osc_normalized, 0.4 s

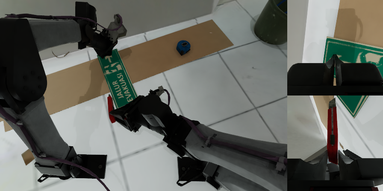R 169 93 96, 41 76 -50, -50 -28 -82, 24. L 482 163 23, 43 -38 -82, -81 -56 -17, 0. Camera 61 -9 553, 36 2 -93, 2 -100 -1

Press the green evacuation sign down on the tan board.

[0.076, 0.007, 0.153, -0.047, -0.142, -0.057, 1.00, 0.064, -0.009, 0.126, -0.012, -0.101, -0.014, 1.00]
